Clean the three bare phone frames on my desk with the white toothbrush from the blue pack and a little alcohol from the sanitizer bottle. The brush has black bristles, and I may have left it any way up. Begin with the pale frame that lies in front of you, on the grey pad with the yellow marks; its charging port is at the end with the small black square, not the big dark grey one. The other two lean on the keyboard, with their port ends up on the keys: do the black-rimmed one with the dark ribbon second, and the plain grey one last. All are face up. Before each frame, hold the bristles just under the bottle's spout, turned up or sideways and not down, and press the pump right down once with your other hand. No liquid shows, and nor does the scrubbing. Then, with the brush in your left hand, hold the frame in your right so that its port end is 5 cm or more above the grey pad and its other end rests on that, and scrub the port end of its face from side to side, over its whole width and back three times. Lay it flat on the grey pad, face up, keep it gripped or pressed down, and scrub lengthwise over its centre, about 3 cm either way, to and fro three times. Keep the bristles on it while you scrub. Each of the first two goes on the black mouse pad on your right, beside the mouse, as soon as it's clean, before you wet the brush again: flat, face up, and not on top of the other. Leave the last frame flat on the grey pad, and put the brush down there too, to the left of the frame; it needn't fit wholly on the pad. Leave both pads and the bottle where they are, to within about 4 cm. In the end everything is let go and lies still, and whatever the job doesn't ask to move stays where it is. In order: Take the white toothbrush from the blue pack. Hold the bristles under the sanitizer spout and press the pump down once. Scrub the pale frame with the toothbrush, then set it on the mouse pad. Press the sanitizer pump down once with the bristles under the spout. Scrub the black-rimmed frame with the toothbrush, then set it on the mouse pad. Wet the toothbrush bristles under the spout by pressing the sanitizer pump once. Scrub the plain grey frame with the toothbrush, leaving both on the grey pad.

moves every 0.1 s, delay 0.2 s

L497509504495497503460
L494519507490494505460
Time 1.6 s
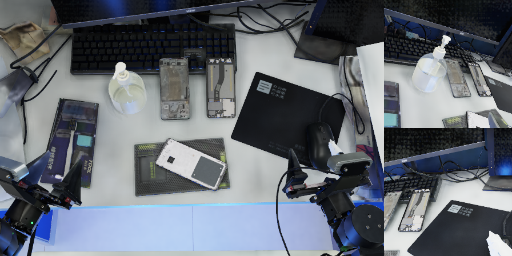C567 R566678316476516596596518521088 L444676311541510591584458467088

L487533510483490513463
L483542511478488519482
L480551507475489527493
L478554502474491532500
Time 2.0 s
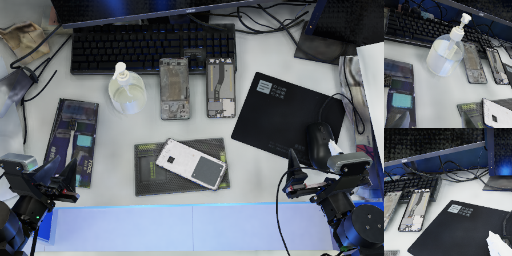C567 R566678316476516596596518521088 L442689314530536588592464484038

L480541499480495528500
L484527499487497523500
L491509501495499512500
L495500502500499505500
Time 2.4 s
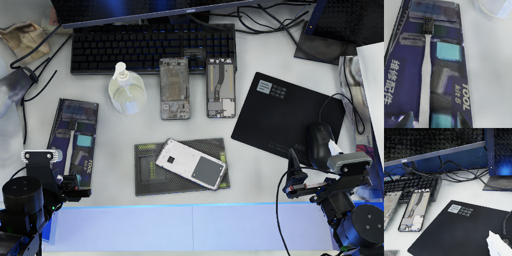C567 R566678316476516596596518521088 L436707313508566575600492496037

L498497503
L498497502
L499497502
L499498502
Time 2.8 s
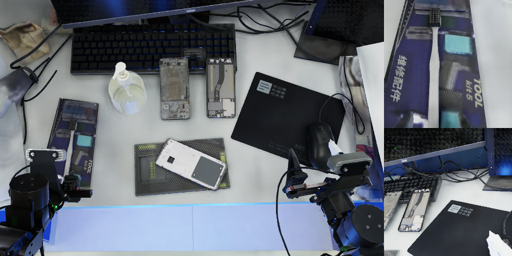C567 R566678316476516596596518521088 L435708313503569573600498497037

L499498501
hold
hold
hold
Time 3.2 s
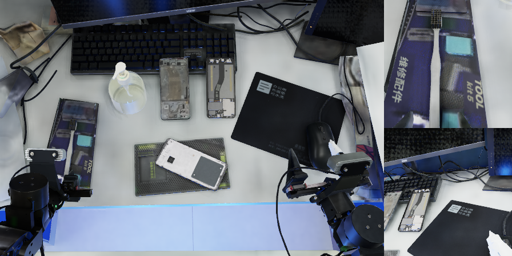C567 R566678316476516596596518521088 L434708313503568573600499497037

hold
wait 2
L499504500
L499506501500499500500
L500505501
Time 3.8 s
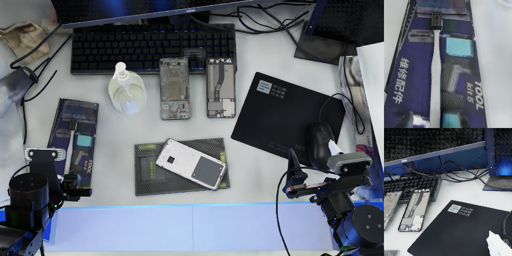C567 R566678316476516596596518521088 L434708314503568573600499497037

L500505501
L499507501501498499500
L499505500
L500504501
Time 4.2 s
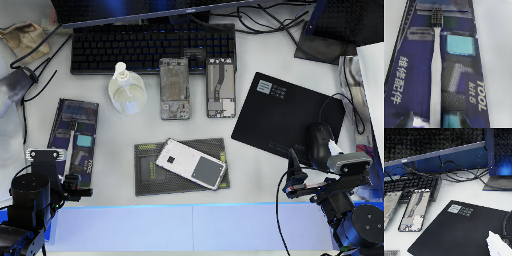C567 R566678316476516596596518521088 L434710314502568573600500498037

L500506500
L500505500
L500504500
L500504500
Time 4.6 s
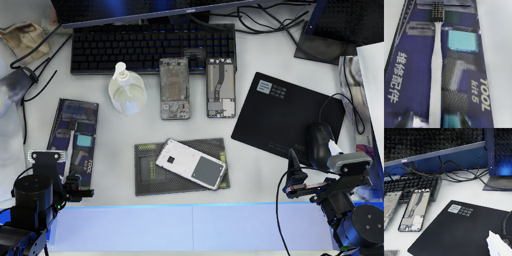C567 R566678316476516596596518521088 L434712314501568573600500499037

L500506500
L500506500
L500505500
L500505500
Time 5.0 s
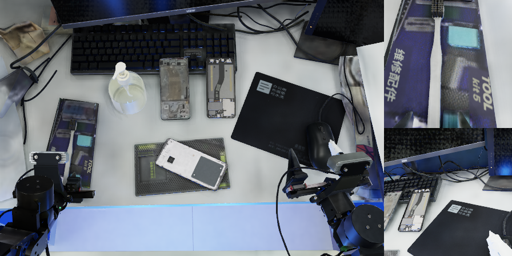C567 R566678316476516596596518521088 L434714314501568573600500499037

L500505500
L500505500
L500506499
L500508497
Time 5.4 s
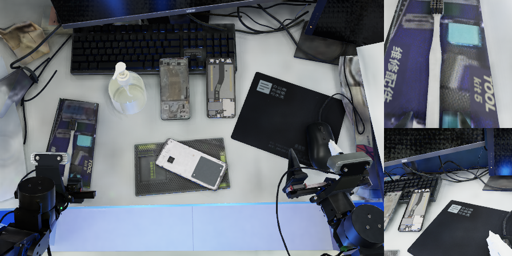C567 R566678316476516596596518521088 L434715314501567574600500499037

L500509496
L500500500500500500500
L500500500
L500503498
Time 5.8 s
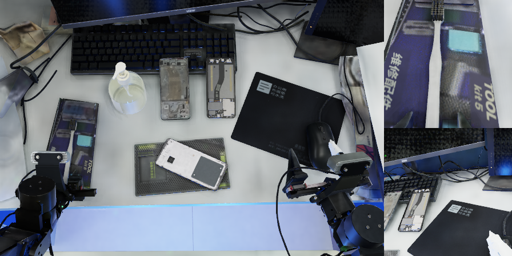C567 R566678316476516596596518521088 L434715316501565576600499499037

L500502499
L500502498500500500463
L500502498500500500463
L500501498500500499478
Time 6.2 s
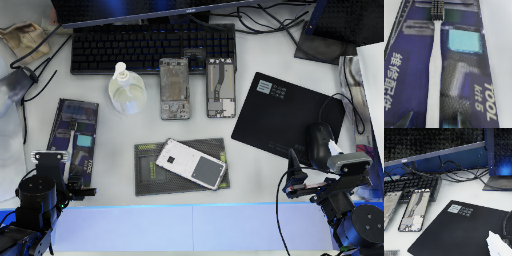C567 R566678316476516596596518521088 L434715316501566575600500499030

L500502498500500499491
L500502498499500500491
L500501499499500500491
L500502498
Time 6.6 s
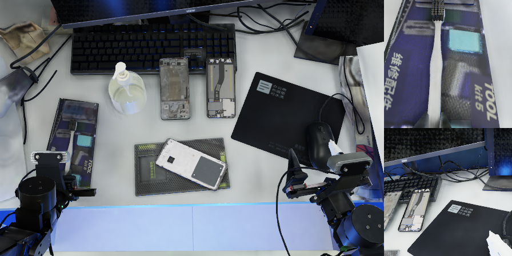C567 R566678316476516596596518521088 L434715316501565576600500499010

hold
hold
R493494502499498505460 L500492499
R485487505498495510460 L500483499
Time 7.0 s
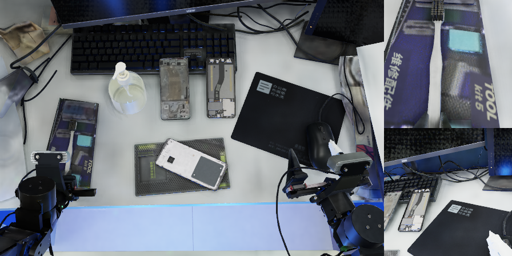C567 R566678316476516596596518521088 L434715316501566575600500499010

R470472510498491520467 L508466501500504500491
R458461515497488528486 L515454501500509500491
R452461517495488531495 L527449500499516500491
R451464517494489531500 L536452498498521501491
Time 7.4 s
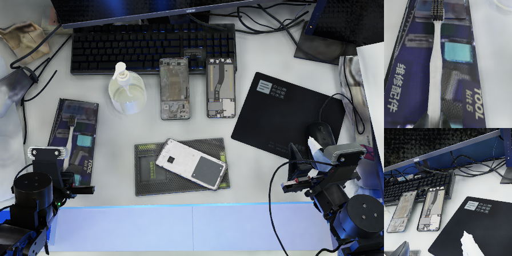C567 R558675318466519592590534526043 L436706316504565576600499496010

R446471517492488531500 L542450499499525501491
R440474517490487531500 L543446500500526500491
R436479513489487530500 L540449501500524500491
R435483510488487529500 L537455501501522500491
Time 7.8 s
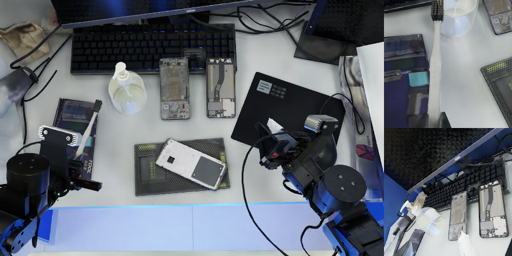C567 R538667325446515583567568531040 L450686316524566571595499470010

R430491504485487528500 L523472500501514501491
R425497500483486528500 L512484500501508500491
R425504492482486526500 L504493500501503500491
R428508487482486525500 L502494501
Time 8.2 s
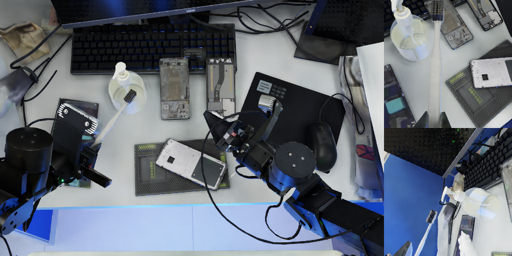C567 R511666328428511569536591523040 L461673317539567563586499448010

R434508487484488521500 L502494502
R440508490486490518500 L502494502
R460500498493495511500 L501494503
R477495505498499506500 L501494503
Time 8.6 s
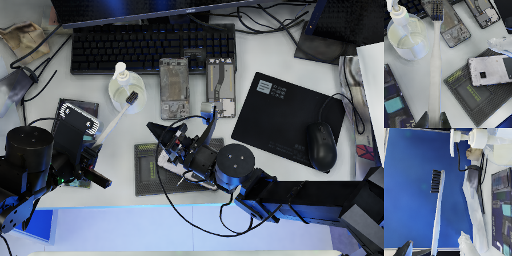C567 R481674323415505552507600501040 L461673316540568562585499447010

R491491507501501504500 L502494502
R496495502 L501495502
R499495499 L501497501
R499494499
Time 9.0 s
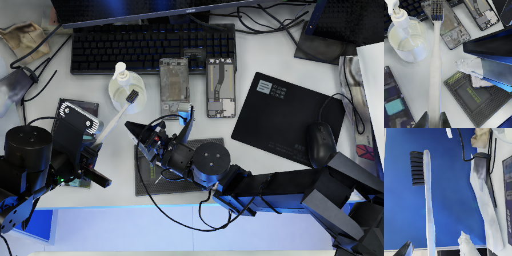C567 R475675325415503552503600498040 L462671317540566563585499447010

R499494499
R499494499
R499495499
R499496500
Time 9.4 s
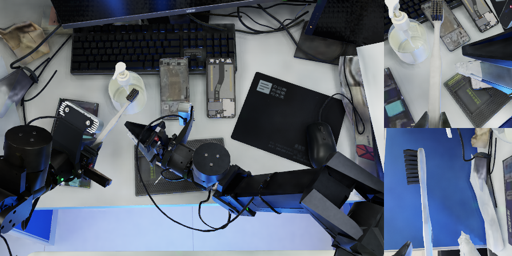C567 R475674325415503552502600498040 L462671317541566563585499447010

R500498500
hold
hold
hold
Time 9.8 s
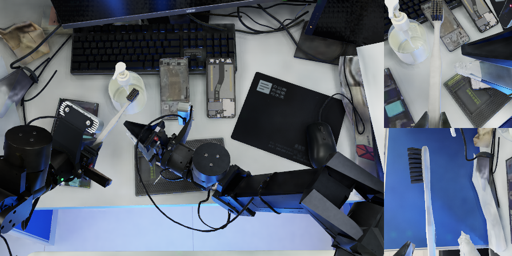C567 R475673325414502552501600499040 L462671317541566563585499447010

hold
R495499503
R489497507
R482498511
R479502512
R480503512498499497500
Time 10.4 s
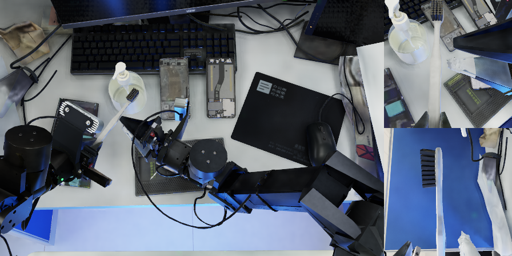C567 R472671327415499552499600500040 L462671317541566563585499447010

R483503511
R490505506
R496507501
R498506499499500499460
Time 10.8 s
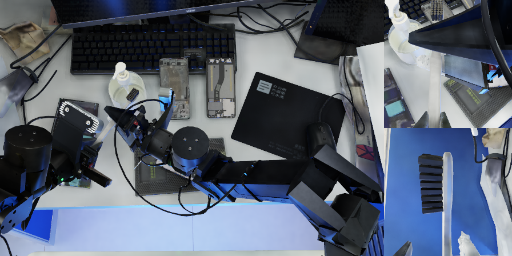C567 R466670331414501552500600500040 L462671317541566563585499447010

R498505500499500499460
R498504500500500499475
R498501499500499500494 L499503499
R498501499500499500494 L499503499
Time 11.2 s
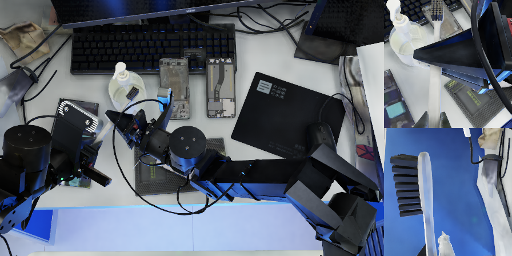C567 R465671331415502552502600498007 L462670317541565564585499447010

R499501499500499500494 L500502499
L500502499
L501502499
L501502499499500500537
L500501499499500499537
L499500498494499489527
L499499498490497480508
L501499496485496468500
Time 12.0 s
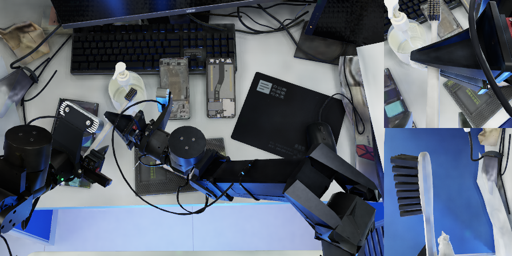C567 R465671331414502551502600498007 L462671317542566563585496447042

L501498495482496461500
L502496495482496458500
L504494495483496459500
L503494495482496458500
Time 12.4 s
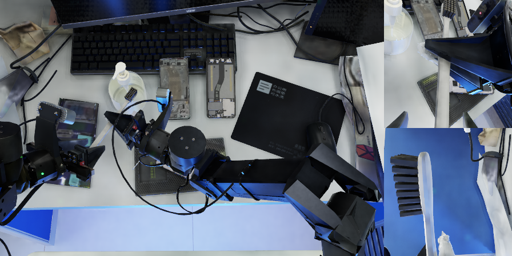C567 R465671331414502551502600498007 L460672316562556554578453458046

L502494495481496457500
L502494495481496456500
L501493495481495456500
L500491497485496464500
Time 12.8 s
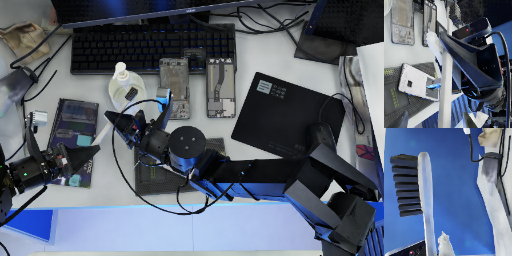C567 R465671331414502551502600498007 L460673314582529550543412481046

L499488498490497472500
L499488500496498484500
L500489500500499493500
L500494501
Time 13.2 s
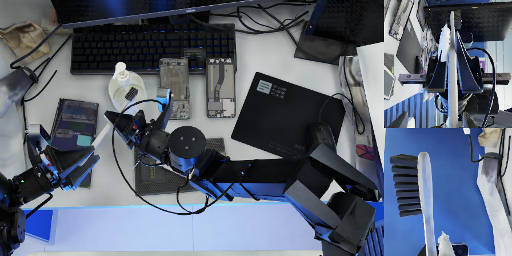C567 R465671331414502551502600498007 L460673312586501551500400502046

hold
L499499501501499500460
L499499501501499500460
L500499500501500500469
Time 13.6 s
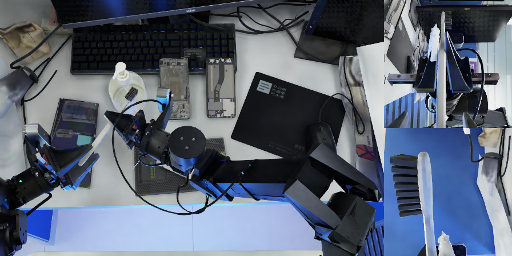C567 R465671331414502551502600498007 L460671312586499551498400502032

L500500500500500500489
R500497500 L500501501499500500494
R499497500 L500501501499500500494
R500497500 L500501501499500500494
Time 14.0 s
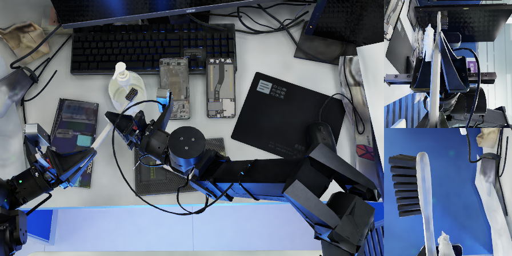C567 R465672331414503551503600498007 L460671312586499551498400501007

R499497499
R499498499
R499498500
R499498500
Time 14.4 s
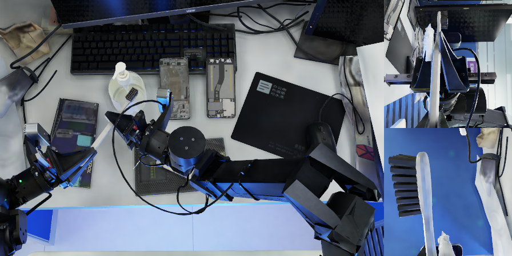C567 R465672331414503552503600498007 L460671313586499551498400501007

R499498499
R499498499
R499498499
hold
hold
R499498499
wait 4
R500499499501500500530
R500499499501500500530
R500500500500500500521
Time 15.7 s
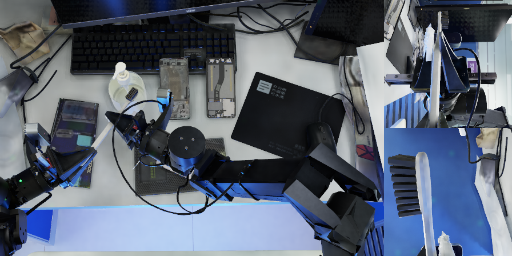C567 R465672331415503552502600498011 L460671313586499551498400501007

R502506501 L500497499
R502507502 L500497499
R502507502 L500498499
R502507502 L500498499
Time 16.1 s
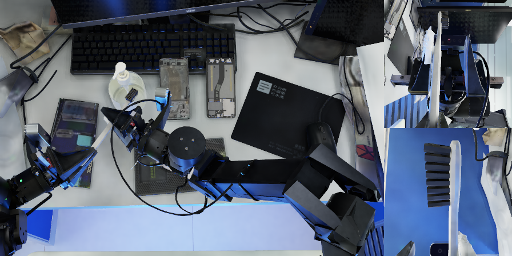C567 R464670331414500551500600500035 L460672313586500552498400503007

R504505501 L500498499
R505504499
R516502492
R527501485
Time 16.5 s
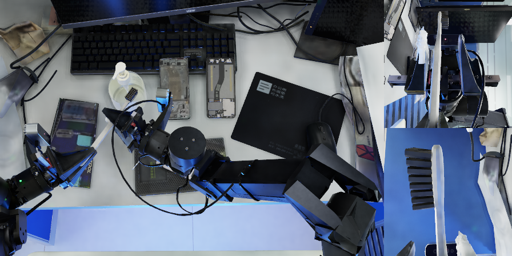C567 R465671331414502551501600499035 L460671313586500552498400502007

R529498489506499494500 L497502501503500507494
R527497496511498489500 L494504503505500514494
R518502511519495476464 L489510506508500527494
R510508522525494466464 L485516506509500537494
